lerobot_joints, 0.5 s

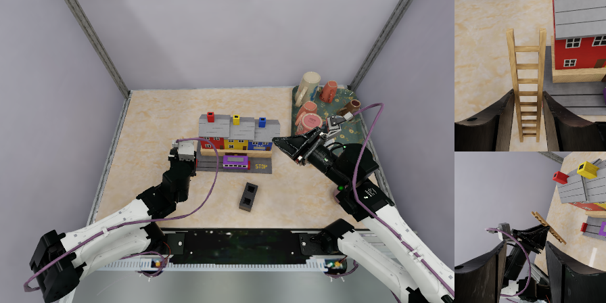R joints 28 38 37 0 -13 64, 229 -107 322, 75 66 -1, 27 -31 -91, 42. L joints -47 50 25 6 -46 -5, 275 193 171, 97 2 -23, -2 -99 -15, 29. Camera -110 21 863, 50 3 -87, 0 -100 -3
{"right_j1.pos": 28.0, "right_j2.pos": 38.4, "right_j3.pos": 37.5, "right_j4.pos": 0.0, "right_j5.pos": -13.4, "right_j6.pos": 64.3, "right_grip.pos": 47, "left_j1.pos": -47.4, "left_j2.pos": 50.0, "left_j3.pos": 24.7, "left_j4.pos": 5.9, "left_j5.pos": -46.3, "left_j6.pos": -4.8, "left_grip.pos": 33}

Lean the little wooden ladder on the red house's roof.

{"right_j1.pos": 28.0, "right_j2.pos": 38.4, "right_j3.pos": 37.5, "right_j4.pos": 0.0, "right_j5.pos": -13.4, "right_j6.pos": 64.3, "right_grip.pos": 47, "left_j1.pos": -54.7, "left_j2.pos": 82.1, "left_j3.pos": 21.7, "left_j4.pos": 58.6, "left_j5.pos": -50.7, "left_j6.pos": -5.4, "left_grip.pos": 21}
